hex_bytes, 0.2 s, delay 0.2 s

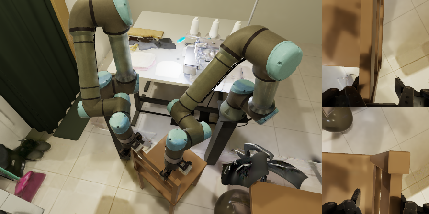R 43 946 345, -6 100 -8, -65 -10 -75, 61. L -146 941 465, 6 100 8, -65 10 -75, 60. Camera 959, 0 78 63, 100 0 0

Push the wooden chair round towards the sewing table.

8257877F98118197904F58337E38027F07F6799500
